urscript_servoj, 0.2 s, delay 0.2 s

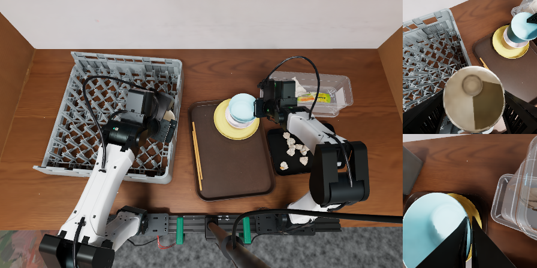R joints 5 102 59 -10 -13 0, 432 -179 89, 56 28 -78, 21 -96 -20, 6. L joints -14 72 63 -50 7 10, 304 158 215, 48 -22 -85, -42 -91 0, 74. Camera 10 45 900, 35 -1 -94, -1 -100 1
servoj([0.0881, 1.7736, 1.0224, -0.1826, -0.2337, 0.0052]) # right
rq_move(237) # right
servoj([-0.2487, 1.2601, 1.1020, -0.8733, 0.1162, 0.1776]) # left
rq_move(48) # left

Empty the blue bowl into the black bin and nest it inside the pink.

servoj([0.0883, 1.8015, 0.9892, -0.1387, -0.2778, 0.0252]) # right
rq_move(255) # right
rq_move(85) # left
